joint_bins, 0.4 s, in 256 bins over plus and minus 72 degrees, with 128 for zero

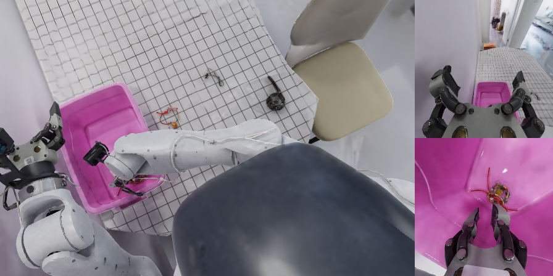R joints -22 -111 1 -46 -4 32 58, 341 240 96, -2 33 -95, 51 -81 -29, 26. L joints 73 -85 -101 -141 78 -2 -66, 472 289 490, 99 0 -12, 0 -100 0, 121. Camera 186 25 1043, 16 -8 -98, -43 -90 0

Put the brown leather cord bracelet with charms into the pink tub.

152 145 129 90 127 120 147 59 128 128 128 128 128 128 128 255
